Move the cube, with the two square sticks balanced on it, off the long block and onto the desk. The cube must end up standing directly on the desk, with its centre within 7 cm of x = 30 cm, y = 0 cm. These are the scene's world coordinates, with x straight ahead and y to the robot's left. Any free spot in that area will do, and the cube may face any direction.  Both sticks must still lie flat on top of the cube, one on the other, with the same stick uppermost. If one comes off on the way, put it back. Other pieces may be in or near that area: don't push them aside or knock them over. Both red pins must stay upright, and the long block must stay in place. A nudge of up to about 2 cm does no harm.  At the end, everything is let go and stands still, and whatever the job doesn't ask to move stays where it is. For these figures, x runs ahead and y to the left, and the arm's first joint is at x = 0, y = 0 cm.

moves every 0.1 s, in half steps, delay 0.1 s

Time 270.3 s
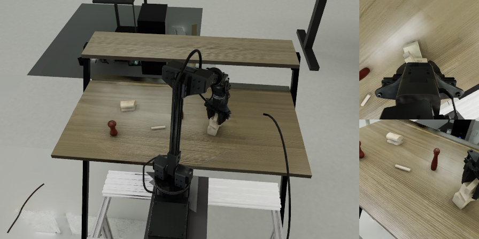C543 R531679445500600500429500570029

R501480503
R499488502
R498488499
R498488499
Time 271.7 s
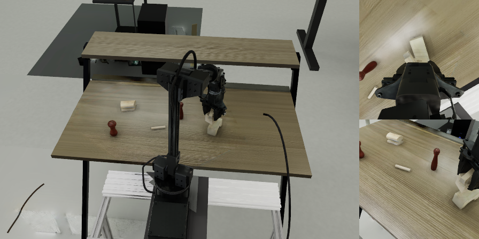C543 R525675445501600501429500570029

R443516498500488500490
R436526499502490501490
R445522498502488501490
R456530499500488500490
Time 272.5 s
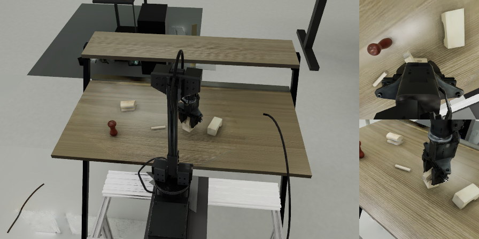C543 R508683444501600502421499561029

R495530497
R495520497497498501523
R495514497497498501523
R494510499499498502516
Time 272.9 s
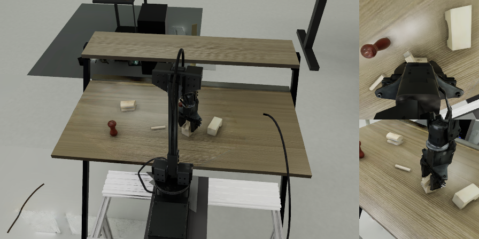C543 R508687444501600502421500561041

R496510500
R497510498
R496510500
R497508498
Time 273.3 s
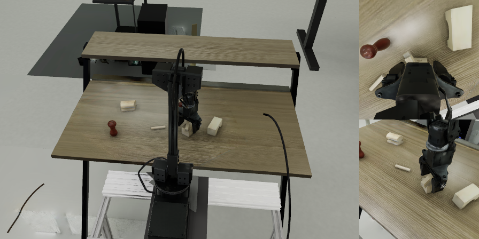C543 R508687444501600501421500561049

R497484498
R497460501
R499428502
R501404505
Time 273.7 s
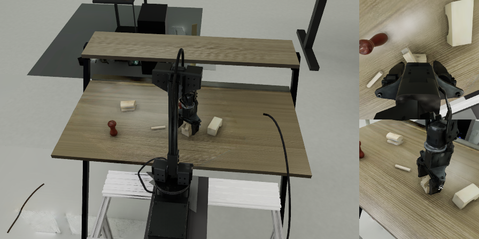C543 R507686442500600496420502560049

R502406508507498497500
R501420505505498499500
R501454503
R501480503
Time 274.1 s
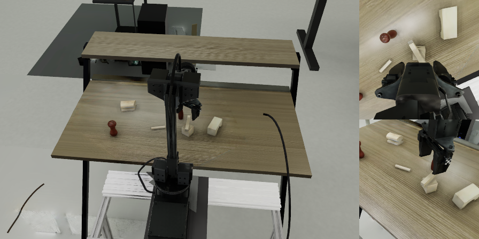C543 R507671443499600498420501560049

R501492498
R501492498
R501492498
R501492498
R502494501
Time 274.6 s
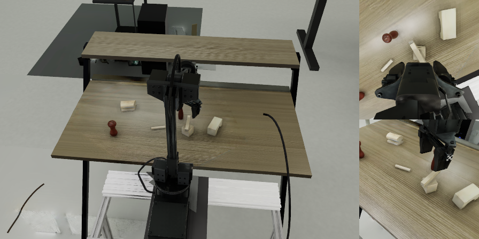C543 R507669443499600498420500560049

R502496501
hold
hold
hold
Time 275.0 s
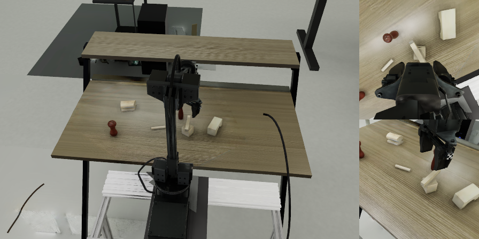C543 R507669443499600499420500560049

hold
hold
hold
hold
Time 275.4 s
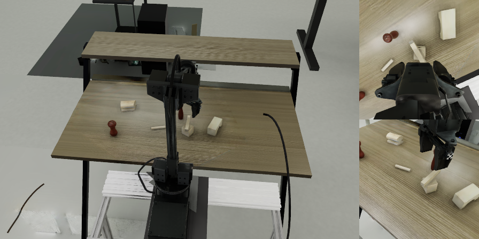C543 R507669443499600499420500560049

hold
hold
hold
hold
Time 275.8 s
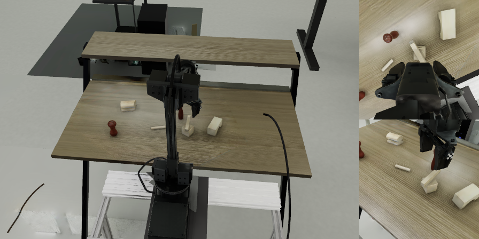C543 R507669444499600499420500560049

hold
hold
hold
hold
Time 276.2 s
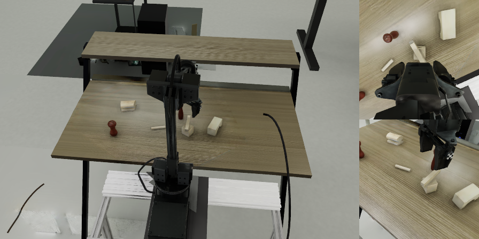C543 R507669444499600499420500560049

done
